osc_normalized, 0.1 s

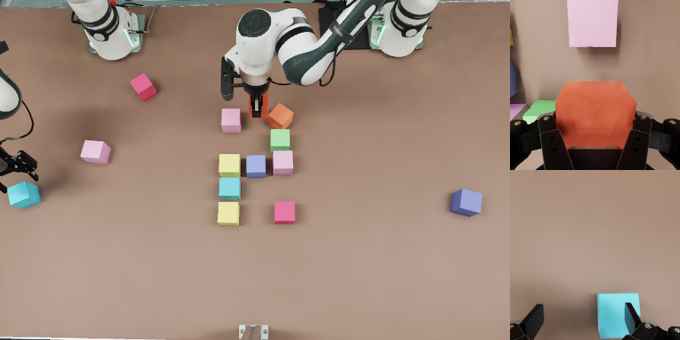R 583 -677 112, 34 12 -93, 41 -91 3, 88. L 329 15 125, -2 -1 -100, -100 -1 2, 60. Camera 855 42 1027, -33 -3 -94, -1 100 -3

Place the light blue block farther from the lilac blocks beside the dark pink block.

[0.003, -0.060, -0.020, 0.003, -0.006, 0.004, -1.00, -0.006, -0.006, -0.004, 0.000, 0.000, 0.000, 0.55]
